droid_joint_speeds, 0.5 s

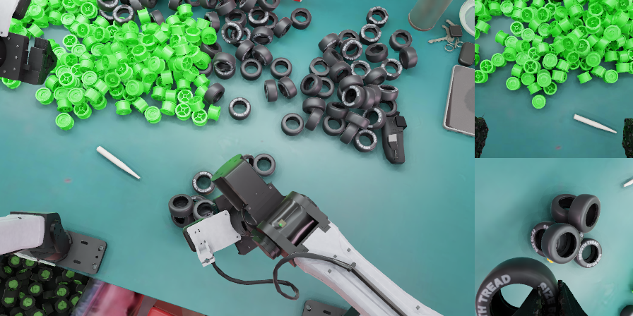R joints 60 79 63 -50 -12 -73, 124 -16 143, 1 44 -90, 69 64 32, 12. L joints 12 77 98 -84 6 11, 273 354 299, 46 0 -89, 0 -100 0, 94. Camera 9 -75 936, 28 8 -96, 27 -96 0

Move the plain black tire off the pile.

[0.09, 0.17, -0.24, 0.23, 0.07, 0.20, 1.00, 0.00, 0.00, 0.00, 0.00, 0.00, 0.00, 0.00]
